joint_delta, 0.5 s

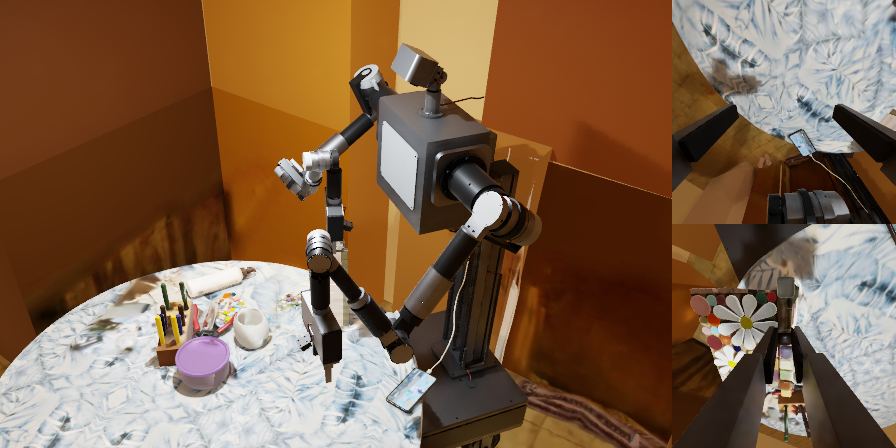R joints 154 -106 -137 -91 55 136 -82, 283 0 275, 1 -1 -100, 28 96 0, 11. L joints -125 -89 101 -114 -11 148 -17, 463 429 290, 0 2 -100, 0 -100 -2, 82. Camera 782 1414 1386, -28 -78 -56, -94 34 0

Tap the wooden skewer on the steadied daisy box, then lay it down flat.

R502496506501499507499511
